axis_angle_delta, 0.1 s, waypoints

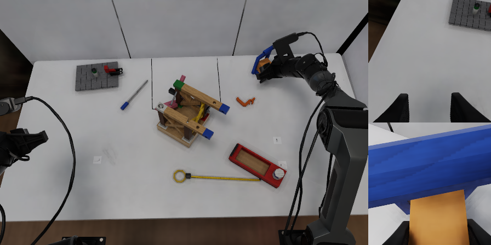R 586 -294 58, 59 25 -77, 40 -92 1, 40. L 240 378 312, 66 20 -72, 29 -96 0, 32. Camera 1 4 861, 43 1 -90, -3 -100 -2

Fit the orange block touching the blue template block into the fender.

right position: -0.2 -0.1 -0.4; rotation: -0.06 1.00 0.08 0.8; gripper: 0.0
left position: 0.0 0.0 0.0; rotation: 0.91 -0.21 0.35 0.7; gripper: 3.3
